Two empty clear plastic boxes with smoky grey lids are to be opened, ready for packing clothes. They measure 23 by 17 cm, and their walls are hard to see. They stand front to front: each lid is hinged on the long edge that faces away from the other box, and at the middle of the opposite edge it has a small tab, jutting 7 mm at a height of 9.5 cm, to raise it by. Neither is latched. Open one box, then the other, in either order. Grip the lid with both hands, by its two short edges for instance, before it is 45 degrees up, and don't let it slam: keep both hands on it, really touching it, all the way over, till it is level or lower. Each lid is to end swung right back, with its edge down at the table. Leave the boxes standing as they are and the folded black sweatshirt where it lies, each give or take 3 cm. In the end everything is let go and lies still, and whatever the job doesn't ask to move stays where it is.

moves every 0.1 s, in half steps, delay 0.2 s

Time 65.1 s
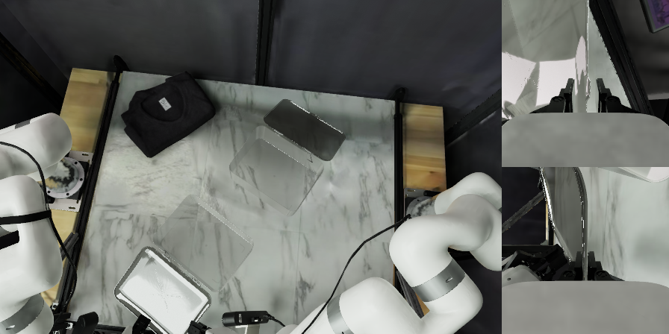C573 R462775226421548538448415498006 L430779227517581556450556434025

R500506500506500495500 L498490500
R502504500506500497500 L498488498
R502504500506500497500 L500490500
R502504498504500496500 L500492500
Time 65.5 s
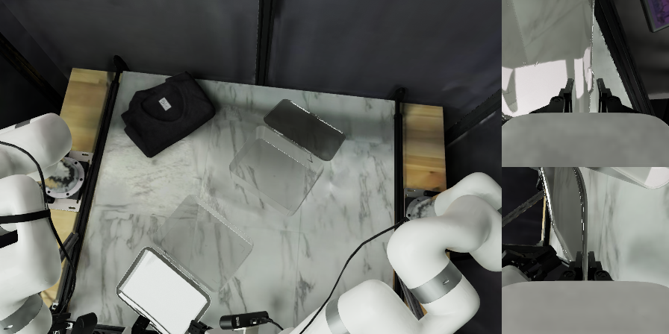C573 R462776226422548540445416495006 L430777227517581556450556434025

R502504498504498496500 L500492500
L500494500
R500500500 L500494500
R500502500502500500500 L500492500
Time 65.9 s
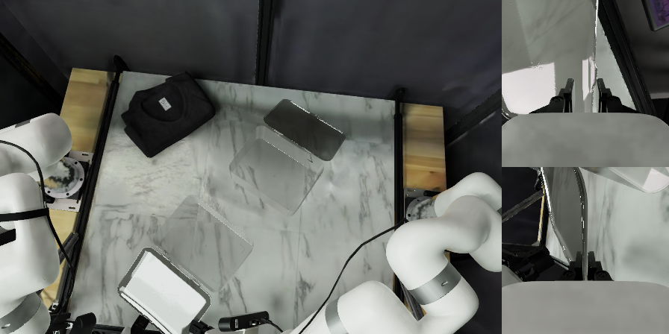C573 R462777226423549541443418493006 L430776227517581556450556434025

R500502500504500498500 L500492500
R502504500 L500492500
R502502498502500498500 L500492500
R502502500504500498500 L500490500
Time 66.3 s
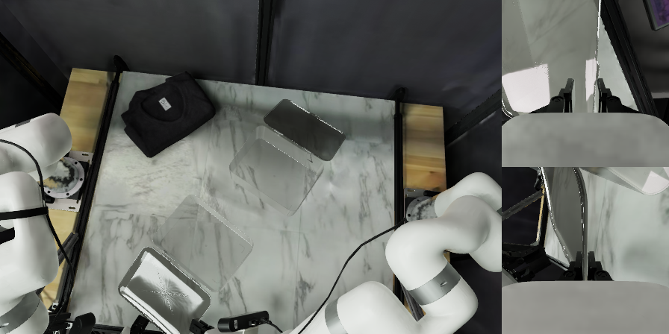C573 R462777226424550541442419491006 L430775227517581556450556434025

R500502500 L500490500
R500502498502500498500 L500492500
hold
hold
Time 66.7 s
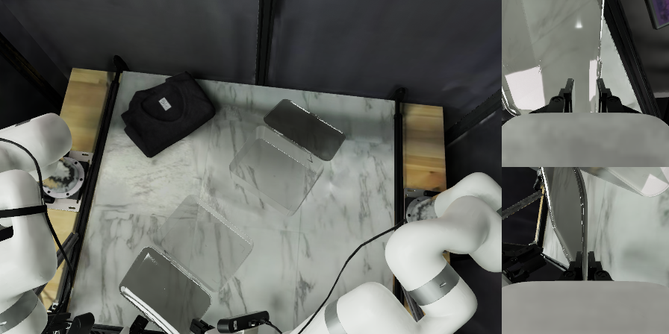C573 R463778227425550543441420489006 L430773227517581556450556434025

hold
hold
R502500498500500500521
R500500498500500500521
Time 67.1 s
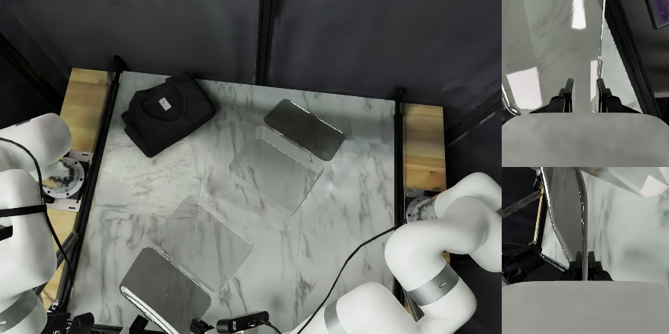C573 R463778227425550543441420489006 L430773227517581556450556434025

R500500500500500500516
hold
hold
hold
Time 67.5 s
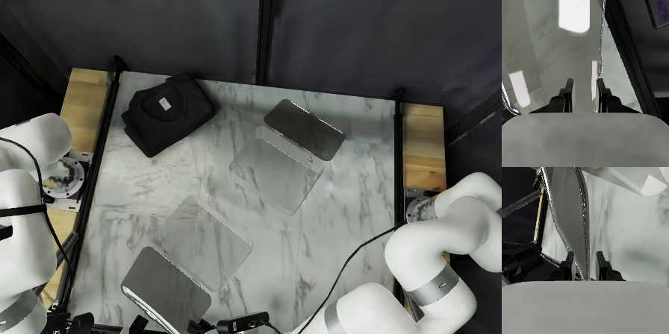C573 R463778226425550543441420489026 L430773227517581556450556434025

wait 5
R510494501 L502494502
R522490500 L504486504
R526486497 L505482506
R528488499 L505484506
R524486504 L505484506
